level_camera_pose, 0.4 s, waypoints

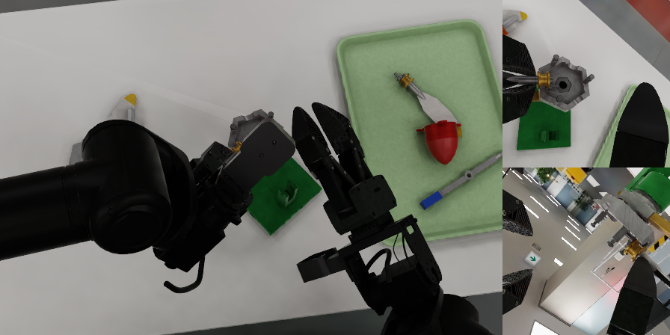R 75 808 322, -46 -15 88, -57 -70 -42, 43. L -28 894 277, 13 83 55, 71 31 -63, 12. Camera 1082, 0 96 29, 100 0 0
R519702330454485588443430458043 L493724319513583555571531437012

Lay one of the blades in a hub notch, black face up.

R519702330454485588443429458044 L493726319513583555571531437000
